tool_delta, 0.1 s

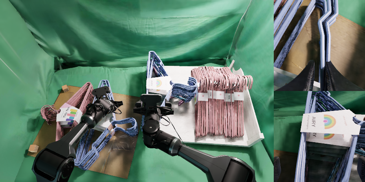R 20 689 386, 7 50 86, 100 -1 -8, 99. L -200 782 422, -11 85 52, 97 -3 26, 14. Camera 910, -7 84 54, 100 8 0

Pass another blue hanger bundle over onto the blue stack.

R501500500501500500501 L495498504502499503486
